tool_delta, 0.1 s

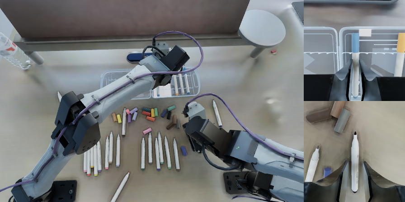R 163 628 91, -23 87 43, 89 1 46, 26. L 32 624 336, -5 80 60, 100 1 7, 11. Camera 646, 1 94 35, 100 -1 0

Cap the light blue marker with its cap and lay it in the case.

R502499499500501500499 L500500500500500500489
